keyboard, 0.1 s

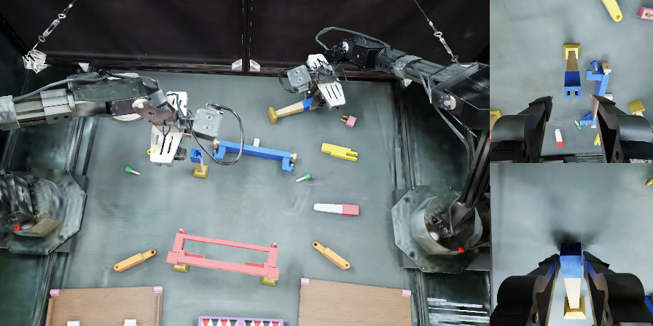R 191 905 508, -29 95 -9, 31 0 -95, 23. L -116 764 317, 28 96 -4, 15 -1 99, 43. Camera 924, 1 94 35, 100 -1 0

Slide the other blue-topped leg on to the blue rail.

R> a3 r11 s12 k2 e2 j1 x23
